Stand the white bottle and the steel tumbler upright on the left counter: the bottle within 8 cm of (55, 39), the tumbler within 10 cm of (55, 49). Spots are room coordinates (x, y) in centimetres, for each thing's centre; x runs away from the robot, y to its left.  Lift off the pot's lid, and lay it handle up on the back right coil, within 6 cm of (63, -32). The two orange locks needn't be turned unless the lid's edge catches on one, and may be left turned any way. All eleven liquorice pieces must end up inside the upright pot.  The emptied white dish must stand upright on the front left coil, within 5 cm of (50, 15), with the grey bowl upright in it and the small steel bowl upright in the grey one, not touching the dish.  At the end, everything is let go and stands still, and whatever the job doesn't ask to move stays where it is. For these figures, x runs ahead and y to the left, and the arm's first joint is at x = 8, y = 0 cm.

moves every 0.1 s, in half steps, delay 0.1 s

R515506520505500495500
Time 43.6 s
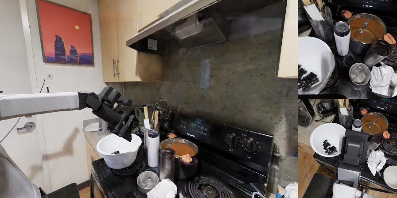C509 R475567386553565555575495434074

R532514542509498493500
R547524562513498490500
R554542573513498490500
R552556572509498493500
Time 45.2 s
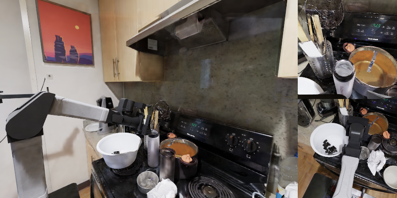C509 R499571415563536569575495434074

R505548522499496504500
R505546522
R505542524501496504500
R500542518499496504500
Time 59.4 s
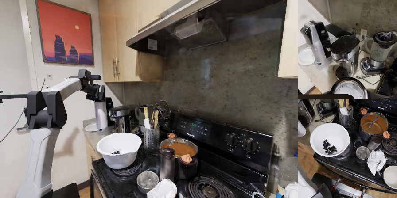C509 R415534464517533593599498483066

R499608579494498497490
R506618578494498497490
R518634574492496497490
R520626560487498496490
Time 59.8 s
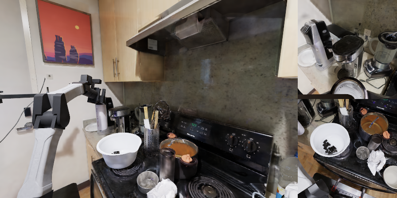C509 R413540472515531594599498484066

R528632557485498496490
R536634554487498496490
R544640555489496495490
R546646554487496496490
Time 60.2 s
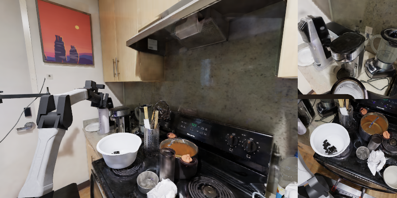C509 R416549478515532594599499485066

R536630546487496494490
R538632539487496496490
R539634535489494495490
R545638536489494495490
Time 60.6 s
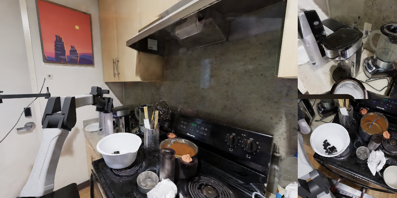C509 R422558482514532594599498486066

R557650531487496496490
R546636524487498496490
R545638516485496496490
R542630514487496496490
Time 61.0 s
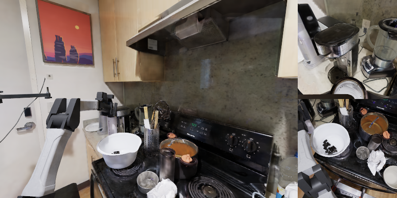C509 R429567484514532594599498486066

R530614514490494497490
R530620512490496497490
R526624511488496498490
R522626511488496498490
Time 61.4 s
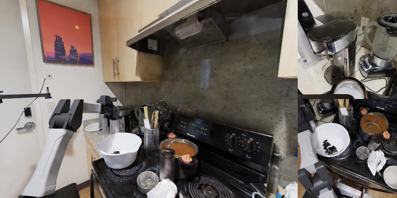C509 R434572485513531594599498487066

R519626509486498498490
R515622508486498498490
R513614506486498498490
R511610507486498498490
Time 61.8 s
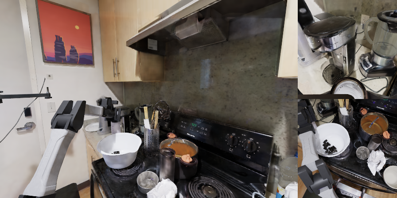C509 R435577486512531594599498488066

R511610507486498498490
R513612506486498498490
R513616504486500498490
R512612502483500496490
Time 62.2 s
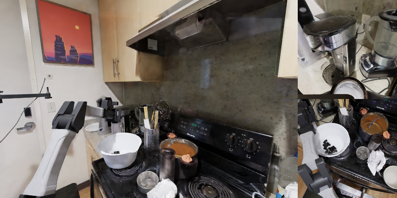C509 R435579487512530595599498488066

R512608498483500496490
R512602498483500496490
R512596496486500498490
R512596498486500498490
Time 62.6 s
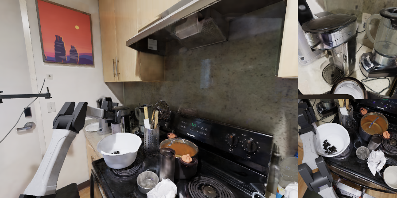C509 R435581488512530595599498488066

R512596496484500498490
R511590494484500498490
R509570493486500500490
R503536495492500499490
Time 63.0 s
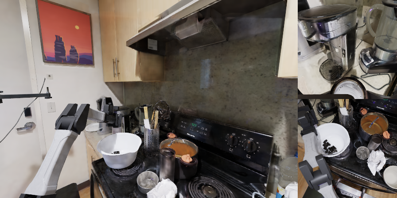C509 R436591488512535593599497488066

hold
R496490501
R496490501
R496490501
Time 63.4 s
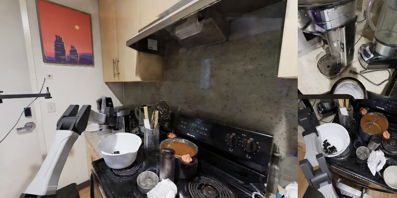C509 R437594487512537592599496488066

R496490501
R496490501
R496490501
R496490501
R498490500
R500490500
R500492500
R500492500
R500492500
R500492500
R500492502
R500492502
R500492502
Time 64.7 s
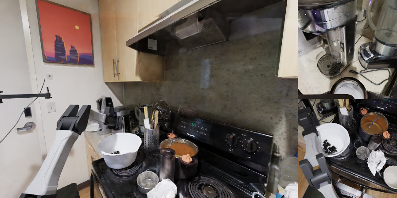C509 R437594487512538592599496488066

R500494502
R500494500
R500496500
R500504500
R500514500
R500514500502500500514
R500512500502500500508
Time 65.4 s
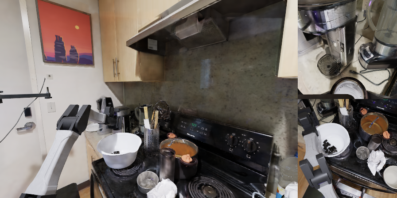C509 R437594487512537592599496488066

R500512500502500500508
R500516498
R499526492
R499532490492500501500
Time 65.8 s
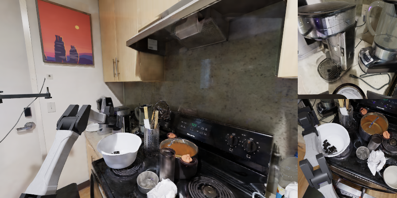C509 R437591489512533594599496488074

R498534488490500501500
R498510482490500501500
R497486478490500501500
R496456452490500501500
R492428428492500501500
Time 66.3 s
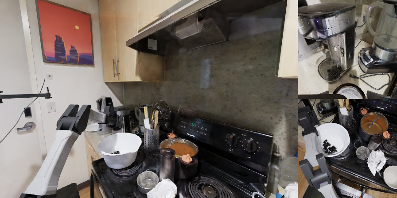C509 R437591488512534593599496488074

R508430412492506503500
R526450410490510503500
R537486416484512504500
R557528414477516507462
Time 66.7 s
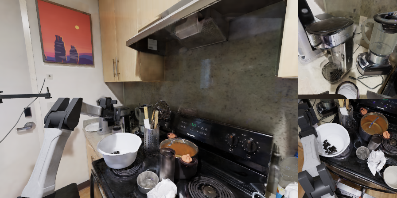C509 R437574478513530595599496487074

R567550412473518510462
R569552410473520510476
R567540410477520509500
R561526411479520509508
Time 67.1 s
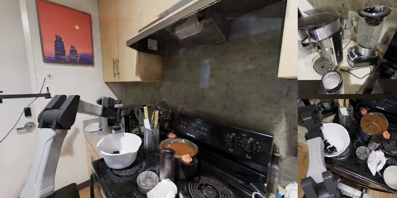C509 R447575467520536591598496480033

R559518413481520511500
R561518413481520511500
R563524411481520511500
R558532409479520511500
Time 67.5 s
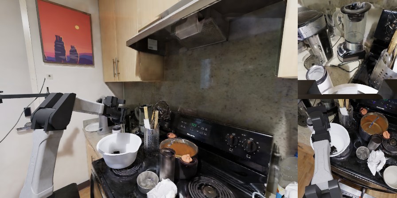C509 R458573456528539588596497471036

R556536410478518513500
R554534410480518513500
R552532410480518513500
R550532408480518513500
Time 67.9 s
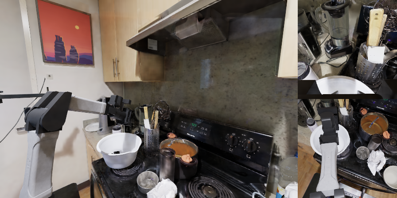C509 R469572445537542583592497461036

R548532411480516515500
R546532411480516515500
R546534409480514515500
R544536409480514515500
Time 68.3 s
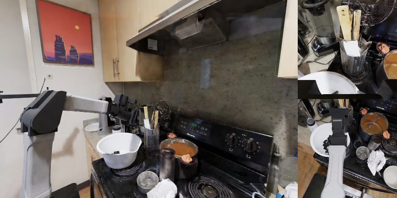C509 R480571434544546577587498451036

R541536412480512515500
R541536412480512515500
R541536412480512515500
R541532414480512515500
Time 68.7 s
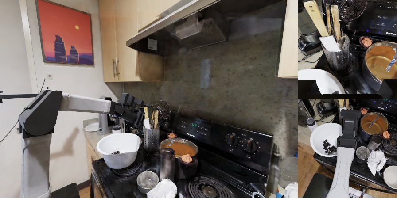C509 R490572422550550571582498443036

R541528414480512515500
R541522416482512515500
R544514421485512512500
R544510425487512510500
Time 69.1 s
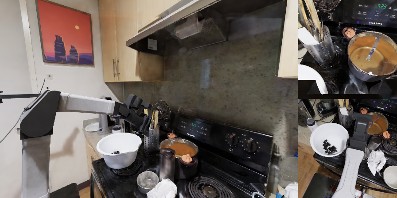C509 R500575409554557562576498436036

R542512434489510510500
R534516441487508512500
R526518452489504512500
R518522467489502512500
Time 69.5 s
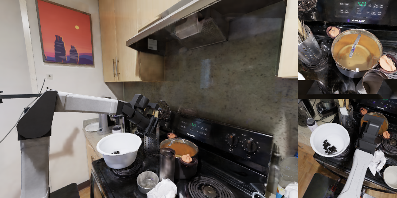C509 R508574399558558556571497430036

R512530472490502514500
R509536477490500514500
R511538476490502514500
R511540476490502514500
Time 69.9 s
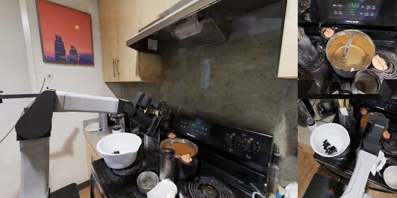C509 R511572395560558555569496428036

R511540478490502515500
R509540481490500515500
R511540480490500515500
R508540483490500514500
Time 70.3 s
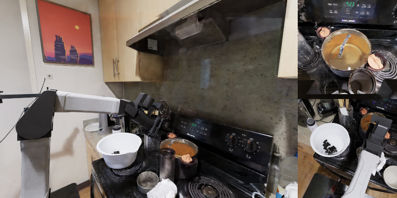C509 R513573392561559553568496427036

R502538488490500514500
R499536492492500513500
R499536494492498513500
R499536494492498513500
R499536494492498513500
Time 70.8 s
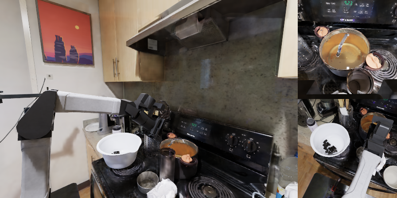C509 R514573391560560552568496427036

R497534494494500513500
R495522495495500509500
R495508497
hold
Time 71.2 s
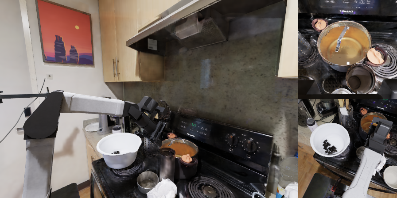C509 R514578391557565550568497427036

R502494502
R504494501
R504496501
R502498500
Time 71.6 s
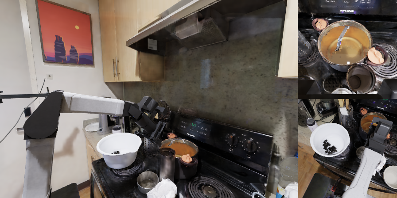C509 R513578391556565550568497427036

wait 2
R512514511
R523530519
R537546531
R544550539
R537532535503500494500
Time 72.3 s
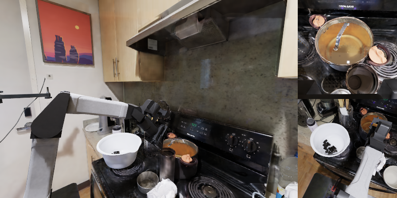C509 R516584392555568549568498427036

R533518534505500491500
R533508532507500489500
R530510530507500489500
R526514529505502491500
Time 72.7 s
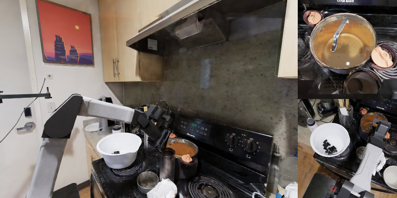C509 R519590394554568549568498427036

R519514524505502493500
R517512520505502493500
R515512518505502493500
R513516518503502494500
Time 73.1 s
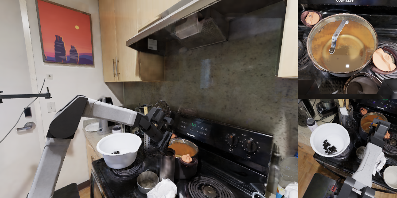C509 R521592396555567549568498427036

R510524515
R506526513
R502524512
R499520510
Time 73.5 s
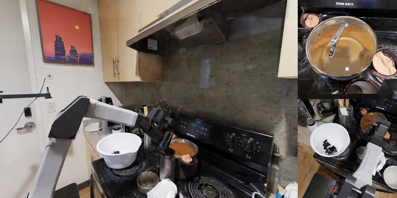C509 R523593397556566550568497427036

R497520508
R497522508
R495522509
R495520507
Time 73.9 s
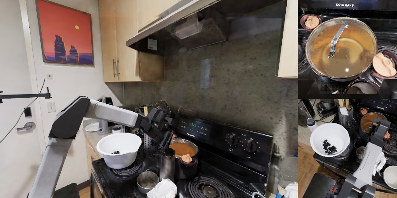C509 R523593397557565551568497427036

R495516505
R500506500
hold
R502498498
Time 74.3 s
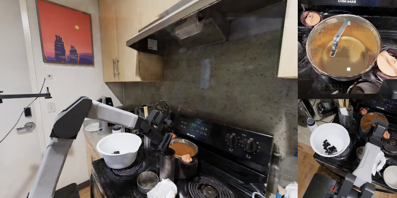C509 R523595398556565550569497427036

hold
hold
hold
R500500498500500500463
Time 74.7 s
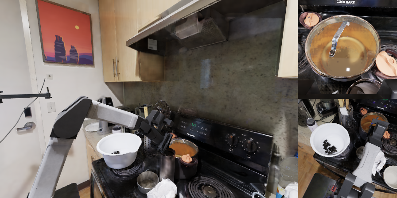C509 R523595398557565550568497427036

R500500498500500500463
R498500498500498500478
R498500498500498502486
R498500498500498502486
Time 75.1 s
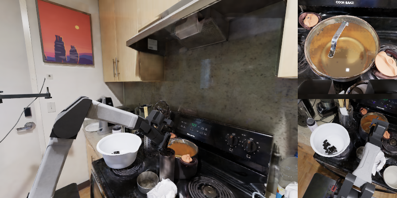C509 R523595398558565550567497426014

R496500501500498502486
R499482504
R501462506
R503440510
R506420513
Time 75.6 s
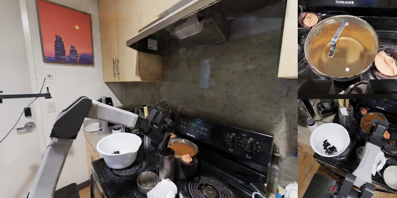C509 R523595398557566549567497426013

R511390521
R512364527505498493490
R497348523505500493490
R480348513503502495490
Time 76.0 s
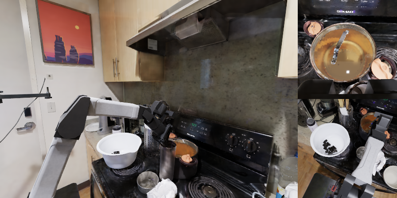C509 R525582400556567549567497426013

R451362497502506500490
R435376485500512500490
R422384472498514500490
R412368463498516498490
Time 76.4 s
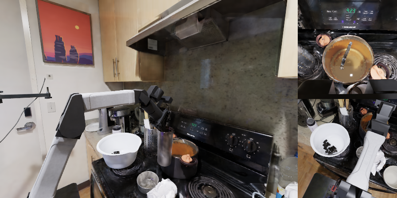C509 R520567403556567548566498425013

R435368464503514492490
R449356465508512485490
R453364464510512483490
R463388469508510485490
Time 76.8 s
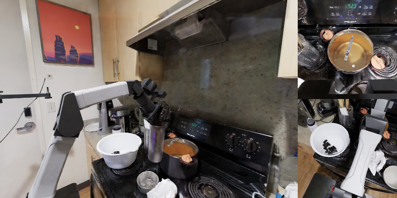C509 R512559401556571544563498422013

R470410476508506487490
R479424481508504487490
R485428482508504487490
R488424484510504485490
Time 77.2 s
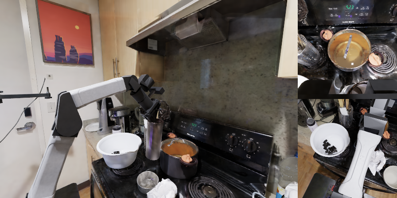C509 R509556399556571542561498421013

R490424485510502485490
R490428489510502485490
R493442493508500487490
R495470497505500493490
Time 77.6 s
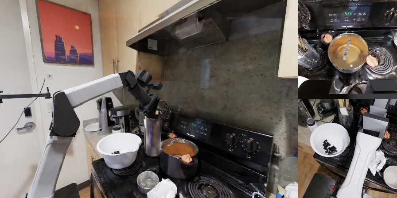C509 R508548397561567543560497420013

hold
R505520505
R505524505
R505522505
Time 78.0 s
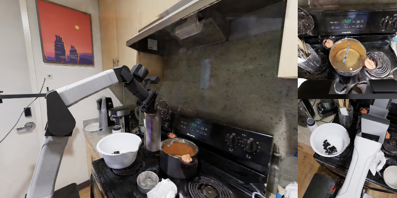C509 R507543396563563545560497420013

R505522505
R505522505
R505522505
R505520505
R505518505
R503512504
R500506502
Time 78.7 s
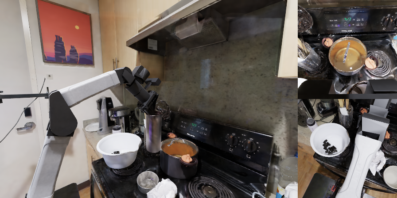C509 R508545397562565544560497420013

hold
hold
R498496500
R498494500
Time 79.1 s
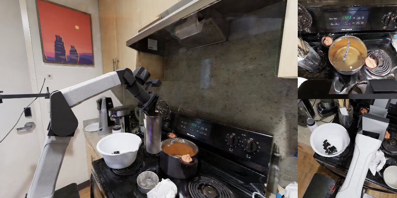C509 R508547397561566543560497420013

R498494500
R498492500
R498494500
R473492510502496498490
R446492517502490498490
R421486527503486495490
R411464530507484491490
R419446527512488486490
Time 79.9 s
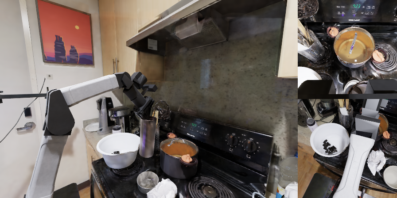C509 R498553401554571544566497425013

R429442524514490484490
R430454520510492486490
R434464519509494489490
R432470521507494489490
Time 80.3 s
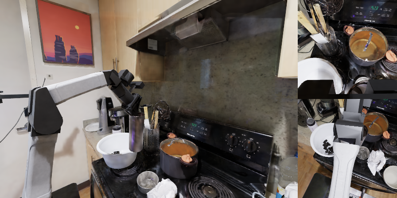C509 R484549406550569552573498432013

R432472521507494489490
R434468519509494489490
R434466519511494490490
R434464519511494490490
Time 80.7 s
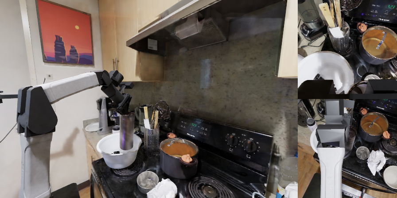C509 R470549411546569556579497439013

R436466519511494490490
R432470519509494491490
R432472519509494491490
R434472519509496493490
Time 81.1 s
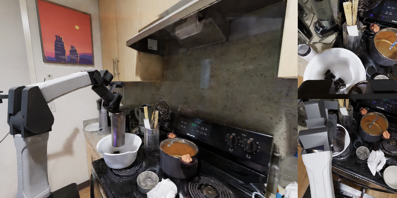C509 R456548416541568560584497446013

R434474517507496493490
R436474517507496493490
R438474517507496493490
R436474519507494493490
